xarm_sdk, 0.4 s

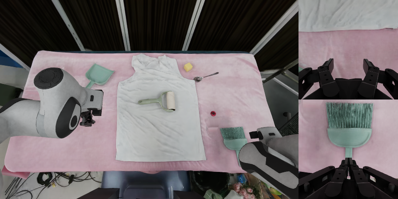R 291 -459 83, 0 1 -100, 11 -99 0, 1. L 431 234 178, 1 0 -100, -100 -4 -1, 60. Camera 244 -20 851, 36 2 -93, 3 -100 0
right.set_servo_cartesian([290.8, -458.7, 82.5, -179.7, -0.1, 6.5])
right.set_gripper_position(13)
left.set_servo_cartesian([430.7, 234.4, 177.8, -179.7, 0.1, -87.8])
left.set_gripper_position(597)

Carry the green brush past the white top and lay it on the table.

right.set_servo_cartesian([291.1, -459.3, 71.8, -179.8, 0.1, 6.2])
right.set_gripper_position(413)
left.set_servo_cartesian([432.8, 233.5, 178.9, -179.8, 0.1, -87.9])
